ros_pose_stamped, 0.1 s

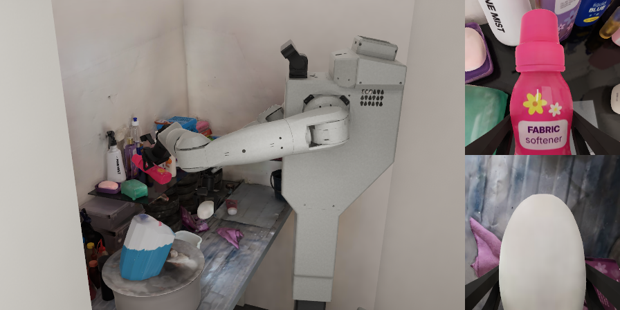R 469 -211 152, 3 34 -94, 99 -11 -1, 75. L 697 -152 378, 51 -32 -80, -55 -84 -1, 57. Base. Camera 160 1580 1077, 10 -93 -34, -99 -10 0
right_pose: {position: {x: 0.4690, y: -0.2106, z: 0.1522}, orientation: {x: -0.736, y: -0.655, z: -0.124, w: 0.119}}
right_gripper: {position: 0.0749}
left_pose: {position: {x: 0.6971, y: -0.1517, z: 0.3782}, orientation: {x: 0.909, y: -0.271, z: 0.305, w: 0.087}}
left_gripper: {position: 0.0571}
base: {forward: 0.0000, left: 0.0000, turn_left: 0.000}

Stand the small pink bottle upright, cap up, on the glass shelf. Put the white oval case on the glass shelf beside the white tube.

right_pose: {position: {x: 0.4701, y: -0.2260, z: 0.1652}, orientation: {x: -0.741, y: -0.651, z: -0.124, w: 0.113}}
right_gripper: {position: 0.0347}
left_pose: {position: {x: 0.6958, y: -0.1503, z: 0.3852}, orientation: {x: 0.898, y: -0.267, z: 0.335, w: 0.097}}
left_gripper: {position: 0.0167}
base: {forward: -0.0001, left: 0.0000, turn_left: 0.000}
